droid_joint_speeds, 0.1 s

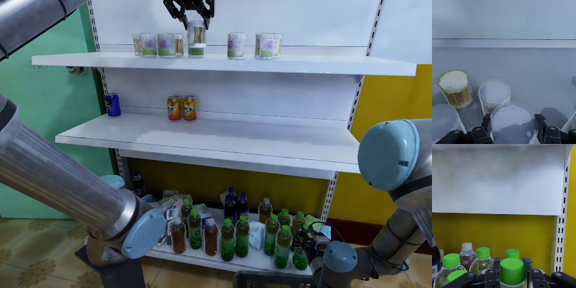R joints 128 -33 110 -74 102 1, 499 10 231, 89 45 -6, 45 -89 1, 31. L joints -98 -58 -91 -76 110 -198, 347 396 954, 70 25 -67, 33 -94 0, 58. Camera -292 -57 908, 78 48 -40, 52 -86 -1

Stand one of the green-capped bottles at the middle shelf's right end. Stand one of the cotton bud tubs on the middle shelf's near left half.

[0.16, -0.56, 0.17, 0.43, 0.38, 0.03, 1.00, 0.03, 0.28, -0.08, -0.26, 0.12, -0.13, 0.79]
